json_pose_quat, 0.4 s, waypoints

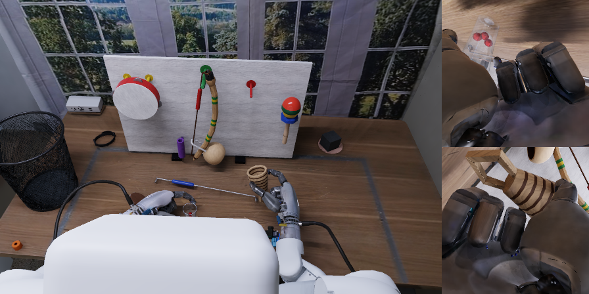R 527 -155 129, 66 74 -16, -74 67 6, 54, tips -51 -137 228, -49 -207 229, -17 -149 123, 4 -150 118, 19 -160 112. L 464 62 39, -2 -70 -71, 100 -3 0, 63, tips -76 124 226, -78 202 225, -34 144 125, -13 145 122, 3 153 114. Camera -144 -37 954, 71 0 -71, 0 -100 0
{"right": {"position": [0.527, -0.155, 0.129], "rotation": [0.582, -0.289, 0.705, 0.283], "gripper": 0.054, "thumb": [-0.051, -0.137, 0.228], "index": [-0.049, -0.207, 0.229], "middle": [-0.017, -0.149, 0.123], "ring": [0.004, -0.150, 0.118], "little": [0.019, -0.160, 0.112]}, "left": {"position": [0.464, 0.062, 0.039], "rotation": [0.264, 0.665, 0.643, -0.273], "gripper": 0.063, "thumb": [-0.076, 0.124, 0.226], "index": [-0.078, 0.202, 0.225], "middle": [-0.034, 0.144, 0.125], "ring": [-0.013, 0.145, 0.122], "little": [0.003, 0.153, 0.114]}}

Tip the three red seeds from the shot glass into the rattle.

{"right": {"rotation": [0.582, -0.290, 0.705, 0.284], "gripper": 0.011, "index": [-0.048, -0.206, 0.229]}, "left": {"position": [0.467, 0.060, 0.035], "rotation": [0.264, 0.664, 0.644, -0.273], "gripper": 0.000, "thumb": [-0.069, 0.140, 0.224], "index": [-0.070, 0.183, 0.225], "little": [0.003, 0.153, 0.113]}}
